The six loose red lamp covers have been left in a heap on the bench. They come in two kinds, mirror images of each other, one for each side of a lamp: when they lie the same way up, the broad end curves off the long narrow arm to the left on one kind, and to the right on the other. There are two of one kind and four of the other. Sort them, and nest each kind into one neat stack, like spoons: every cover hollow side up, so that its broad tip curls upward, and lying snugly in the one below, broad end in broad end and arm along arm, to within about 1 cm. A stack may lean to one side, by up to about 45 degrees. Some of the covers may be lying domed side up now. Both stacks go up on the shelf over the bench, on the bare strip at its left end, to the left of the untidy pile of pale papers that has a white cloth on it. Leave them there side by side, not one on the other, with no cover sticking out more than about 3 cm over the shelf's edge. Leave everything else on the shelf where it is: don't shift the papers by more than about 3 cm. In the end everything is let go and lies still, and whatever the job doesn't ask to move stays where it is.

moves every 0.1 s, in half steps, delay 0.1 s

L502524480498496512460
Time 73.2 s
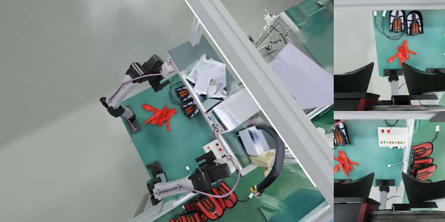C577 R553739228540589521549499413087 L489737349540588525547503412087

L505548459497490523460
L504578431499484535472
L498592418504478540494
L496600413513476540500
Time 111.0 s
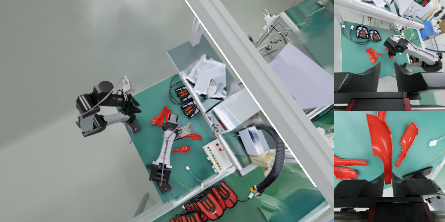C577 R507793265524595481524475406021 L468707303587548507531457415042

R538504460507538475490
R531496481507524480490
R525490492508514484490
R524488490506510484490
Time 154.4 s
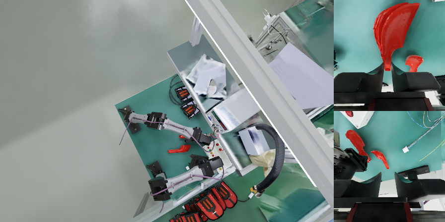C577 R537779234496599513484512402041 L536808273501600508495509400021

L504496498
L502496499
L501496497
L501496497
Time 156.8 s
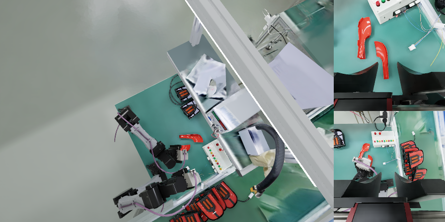C577 R525732214572568516535484408041 L522795245576564506504504400060

R507486501 L477498529495482478500
R507486501 L489490526496486486500
R507488501 L498484522496490491500
R505494502 L498482516494492492500
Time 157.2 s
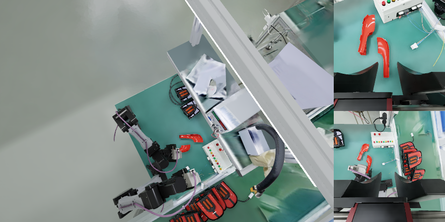C577 R526731213573566515535482408041 L519797246581557510510503401060

R505498502 L497484514495494493500
R503500503 L497486514495494493500
L499488509496496495500
L500494506
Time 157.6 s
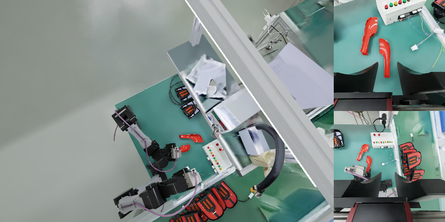C577 R526731214573566515536481408041 L518795247583555511512502401060

L500500504
hold
hold
hold
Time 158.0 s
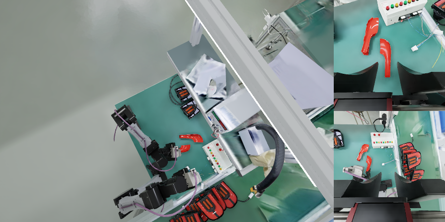C577 R526731214573566515536481408041 L518795248583555511513501401060

hold
L500520500
L499542498
L496560502504500505500
L495574504508500508500
L494578507508500510500
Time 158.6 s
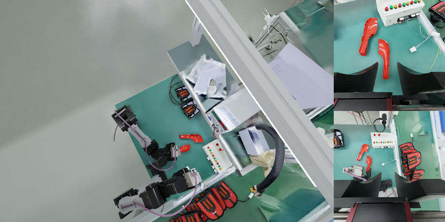C577 R526731214573566515536481408041 L519797247584553509513497401060

L494574507508500508500
L493564505508500508500
L493558505508500508500
L493546505507500506500
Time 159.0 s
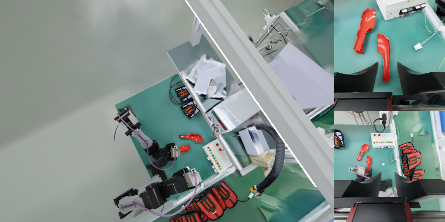C577 R526731214573566515535482408041 L519805247584553510513498401060

L493536505507500506500
L494530507507500506500
L496528506507500506500
L496528506507500506500
L496528506507500506500
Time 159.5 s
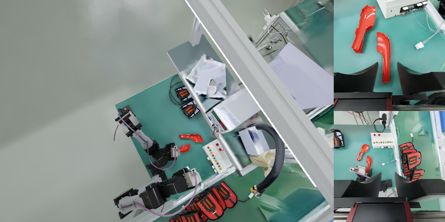C577 R526731214573566515535482408041 L519807247584554510513498401060

L495522504506502504500
L496514502
L498506501
hold
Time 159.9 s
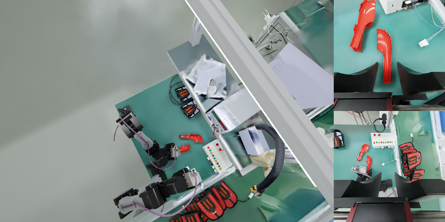C577 R526731214573566515535482408041 L518809248583555511513500401060

hold
hold
L500502500501500502460
L500502500501500502460
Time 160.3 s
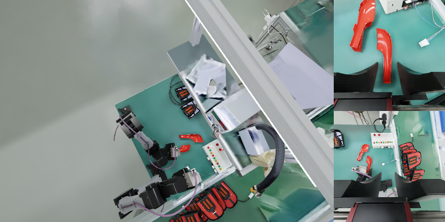C577 R526731214573566515535482408041 L518810248583555511513501401052

L502500499500500500460
L501498497500500500477
L499500498500500500478
L501500497500500500478
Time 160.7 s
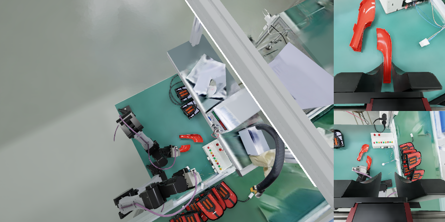C577 R526731214573566515535482408041 L518810248583555511513501401023

L502500499
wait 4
L502490499
L502480499
L501462497
L501446497
L503428497494500496490
L509412490491500493490
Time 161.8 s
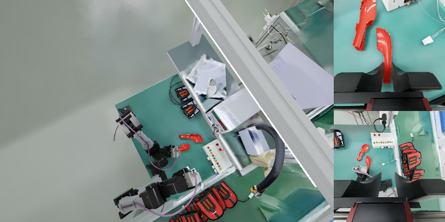C577 R526731214573566515535482408041 L517809250580558514513507401023

L515416483486500488490
L514434481485500489490
L510454487488500492490
L509460490491500493490
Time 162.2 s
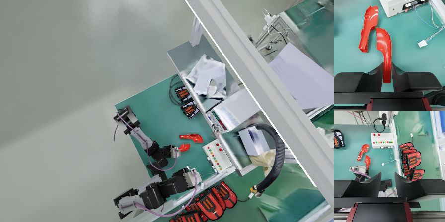C577 R526731214573566515535482408041 L517804249581558514513506401023

L510460487490500491490
L510460487490500491490
L509464490491500493490
L506474493493500494490
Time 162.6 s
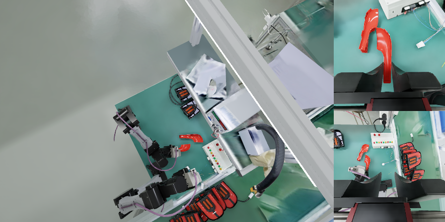C577 R526731214573566515535482408041 L517801249581557512513503401023

L503490497
hold
hold
hold
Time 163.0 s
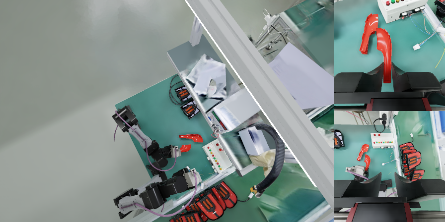C577 R526731214573566515535482408041 L518798248582555511513501401023

L505478511
L510456524503498501490
L517418545503498503490
L525392559501496502490
L522378578501496502490
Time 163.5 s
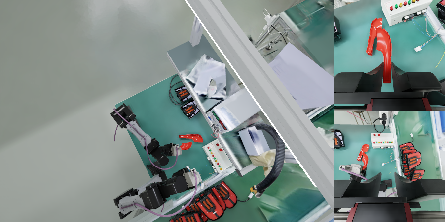C577 R526731214573566515535482408041 L519791253581557514514503401023

L515378589501496502490
L504386598
L497392601502498504490
L486398606502498504490
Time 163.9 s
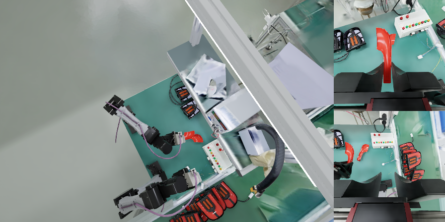C577 R526731214573566515535482408041 L521770270580557518520503402023

L481402605501498502490
L473406607500496500490
L467410607500496500490
L461412605499496498490
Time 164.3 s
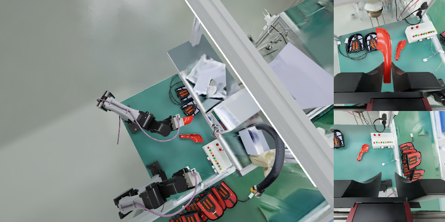C577 R526731214573566515535482408041 L517753290578558523526503404022

L457416605498494496490
L454418604498494496490
L454420604499492498490
L461422603499492498490
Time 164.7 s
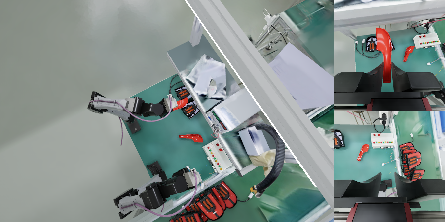C577 R526731214573566515535482408041 L508737311578555531537500407022

L464424602502494499490
L477430605501496502490
L489436609502498506490
L511454615499504509490
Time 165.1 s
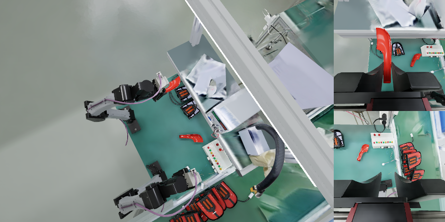C577 R526731214573566515535482408041 L499720333575550543550499414022

L527474621498508512490
L559496614496512512490
L581510605496514510490
L594514580496514506490
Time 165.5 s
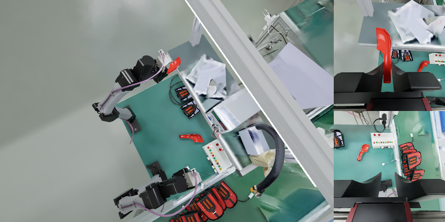C577 R526731214573566515535482408041 L503713356570553548555502417022

L598518563494512502490
L592518548496508502490
L587520542496506500490
L572520533496504502490
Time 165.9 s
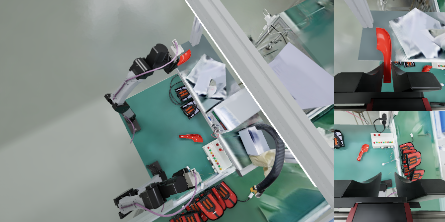C577 R526731214573566515535482408041 L517714367571554545553502415022

L563522526
L543520515
L527520508
L517518504
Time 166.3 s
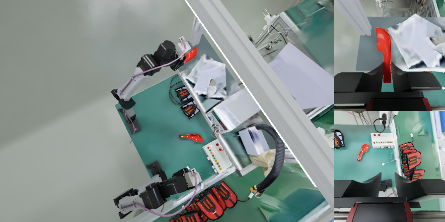C577 R526731214573566515535482408041 L524715371572554544551502414022

L516516502
L516518502
L514518503
L508514503
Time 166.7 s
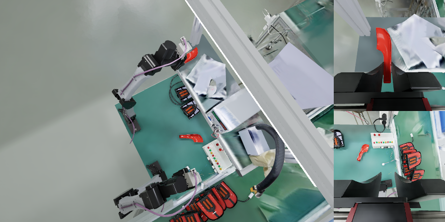C577 R526731214573566515535482408041 L525716371572555543551502414022

L503508503
L503504501
L500502500
hold
L503512501
L505522502500502500490
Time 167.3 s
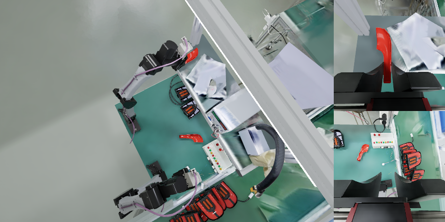C577 R526731214573566515535482408041 L526717371571555543551501414022

L502532499
L495528493
L489510489
L485500485
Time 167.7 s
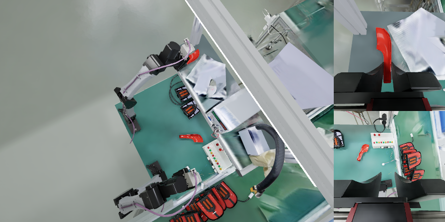C577 R526731214573566515535482408041 L529723373571557543551501414022

L483498485
L483496485
L486496488
L488496488
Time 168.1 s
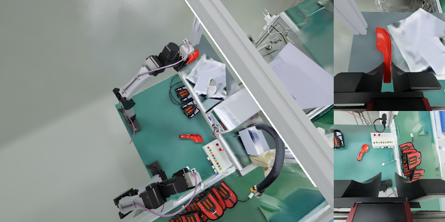C577 R526731214573566515535482408041 L528723373571555543551501414022

L488496488
L486496488
L489496489
L492496490
L495498493
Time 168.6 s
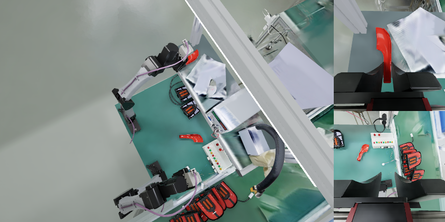C577 R526731214573566515535482408041 L527723372571555543551501414022

L498498494
hold
hold
hold
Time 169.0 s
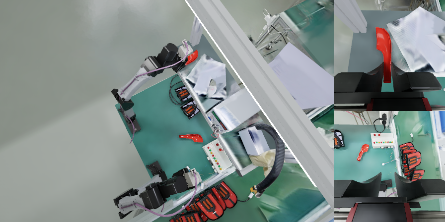C577 R526731214573566515535482408041 L527723372571556543551501414022

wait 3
L500498500502500499539
L500498500502500499539
L498500501502500499531
hold
L490488498
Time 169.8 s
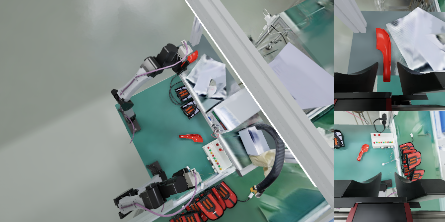C577 R526731214573566515535482408041 L526722371572555542550501414060

L480470493
L444454476
L417440463505500496500
L401456429503504497500
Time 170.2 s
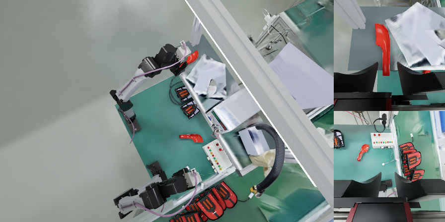C577 R526731214573566515535482408041 L522721367571558541550501413060

L396478407502508499500
L455538391497516508500
L518586388494522516500
L559624391492524518500
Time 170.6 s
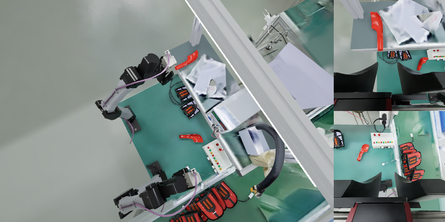C577 R526731214573566515535482408041 L508717349575555537543502410060

L565638401493516520500
L554628401496510512500
L547612400500506504500
L542608398500504500500
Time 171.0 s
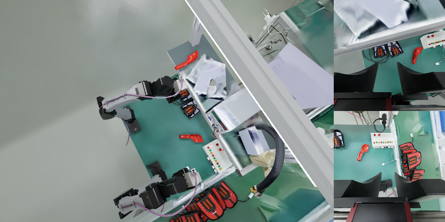C577 R526731214573566515535482408041 L520738328576562521524503403060

L544612397499504498500
L544616397499502498500
L544618397499502498500
L546620396497502499500
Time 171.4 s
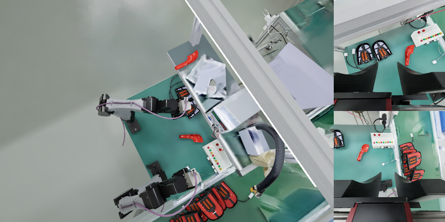C577 R526731214573566515535482408041 L529754306581557512513502401060

L546630396499502503500
L538632404500502504500
L534624410500502506500
L524612427502500506500
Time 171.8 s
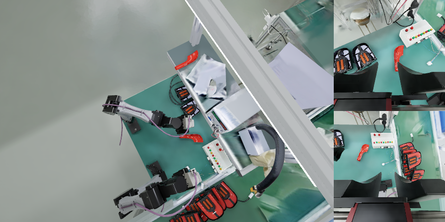C577 R526731214573566515535482408041 L537771285585553503503500400060

L519606438502498506500
L510598461502496506500
L506594478503494507500
L501570497503492507500
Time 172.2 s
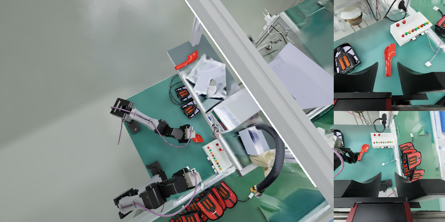C577 R526731214573566515535482408041 L540784273586552499499500400060

L498548505503492507500
L499530509502492504500
L501524508502494504500
L499526509502494506500
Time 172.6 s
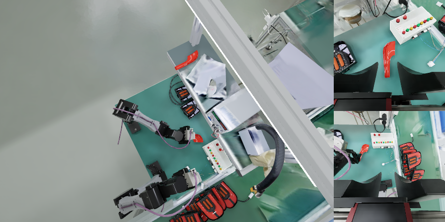C577 R526731214573566515535482408041 L540789272585552499499501400060

L499526509502494506500
L499524507502494506500
L499516507
L500508504
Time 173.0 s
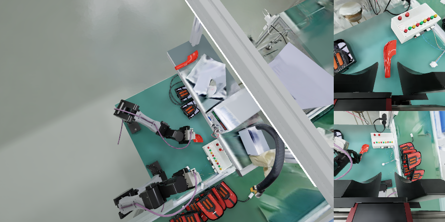C577 R526731214573566515535482408041 L540791273584554502501501400060

hold
hold
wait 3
L499526503
L497552503
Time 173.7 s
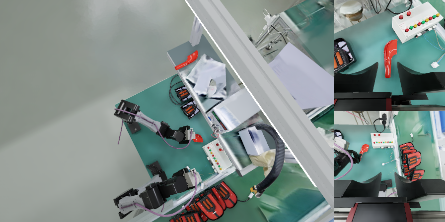C577 R526731214573566515535482408041 L540792273584554502502501400060

L495570504
L493572505
L497558503
L500548500
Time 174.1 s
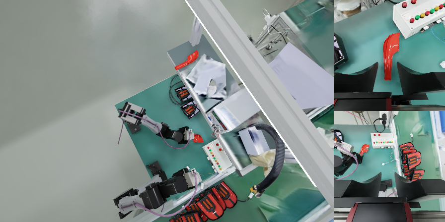C577 R526731214573566515535482408041 L540803273584555503502502400060

L500538500
L500530500
L500516500
L502506499
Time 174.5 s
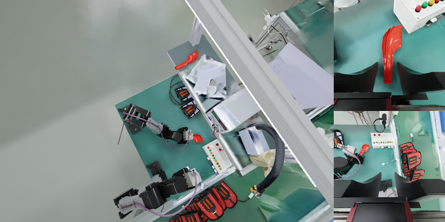C577 R526731214573566515535482408041 L539810274584555503502502400060

hold
hold
L502500499501502502460
L502500499501502502460
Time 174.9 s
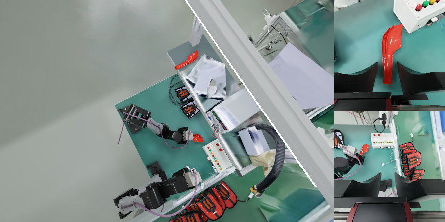C577 R526731214573566515535482408041 L539810274584555503502502400052

L502500499500502500460
L502500499500502500477
L502500499500502500477
L502500499500502500478
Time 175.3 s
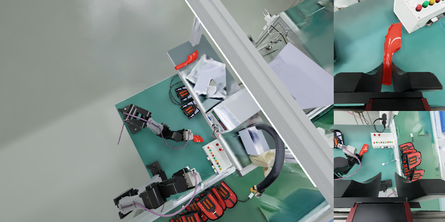C577 R526731214573566515535482408041 L539810274584555503502502400023

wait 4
L502490499
L500482500
L502464499
L502446499
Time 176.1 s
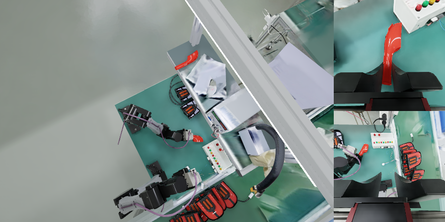C577 R526731214573566515535482408041 L539810274583555502501502400023

L502430499
L507412497497498493490
L517414495495498487490
L527420491492498482490
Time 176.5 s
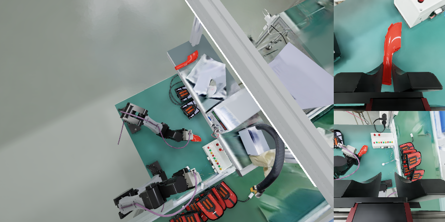C577 R526731214573566515535482408041 L536808275579562503500505400023

L525434492493498483490
L521444493496498484490
L521444493496498484490
L519444494496498484490
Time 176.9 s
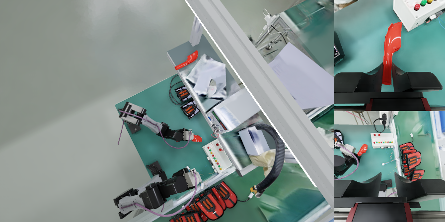C577 R526731214573566515535482408041 L537806274580560502500504400023

L517450495496496486490
L512464497498496490490
L506484500
hold
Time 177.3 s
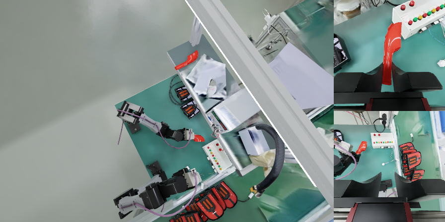C577 R526731214573566515535482408041 L540799274583555502501502400023

hold
hold
hold
hold
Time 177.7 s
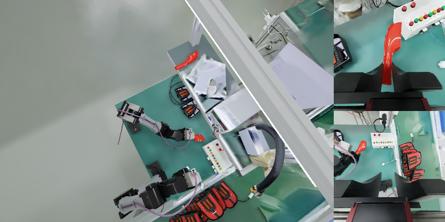C577 R526731214573566515535482408041 L540799274584555503502502400023

hold
L499476507
L499448518499502503490
L495402535498500501490
L495364545
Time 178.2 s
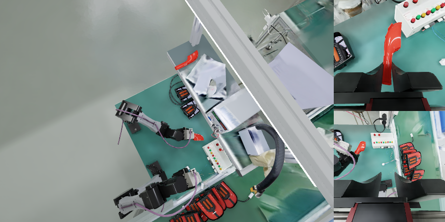C577 R526731214573566515535482408041 L538796276581559504502504400023

L483350559496500495490
L471352566
L457364574497500497490
L447372576
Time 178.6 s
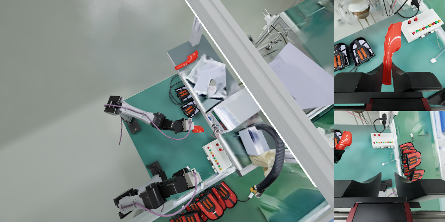C577 R526731214573566515535482408041 L533772288580559507506503400023

L437378576497498497490
L432382576496498495490
L430388577497496493490
L429392579496492491490
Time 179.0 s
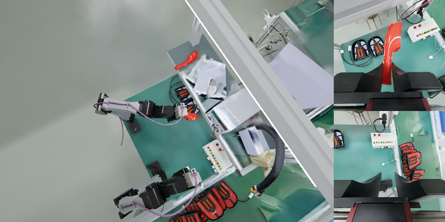C577 R526731214573566515535482408041 L520751303580559512513502401023

L428398582498488490490
L430400586498486490490
L436404592500484489490
L442406596502482490490
